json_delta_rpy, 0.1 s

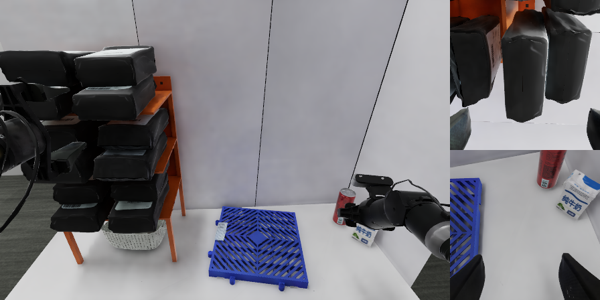R 356 -380 252, 66 -14 -73, -20 -98 1, 56. L 291 239 555, 99 -16 -2, 2 0 100, 91. Camera -90 -22 683, 89 -2 -45, -3 -100 -1

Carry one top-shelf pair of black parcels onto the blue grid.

{"right": {"grip": 0.55}, "left": {"position": {"x": 9.8, "y": -2.6, "z": 0.8}, "rotation": {"roll": 0.2, "pitch": 0.0, "yaw": 0.0}, "grip": 0.90}}
